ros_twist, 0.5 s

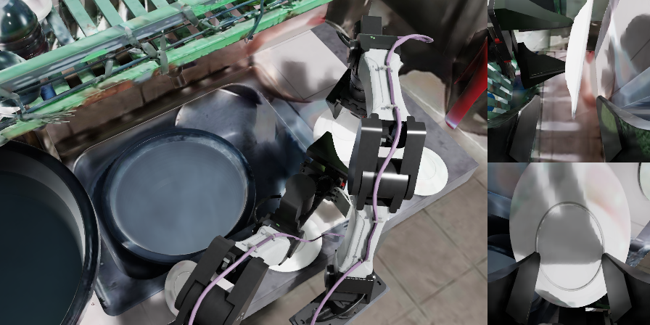R 272 -481 139, 10 -27 -96, -96 -27 -2, 68. L 254 -391 132, 27 -96 -1, -1 1 -100, 64. Camera -121 109 1017, 43 -32 -85, -59 -80 0

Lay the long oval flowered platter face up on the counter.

right_twist: {linear: {x: 0.000, y: 0.000, z: 0.000}, angular: {x: 0.00, y: 0.00, z: 0.00}}
right_gripper: {position: 0.056}
left_twist: {linear: {x: -0.001, y: 0.001, z: -0.001}, angular: {x: 0.02, y: 0.00, z: 0.00}}
left_gripper: {position: 0.000}
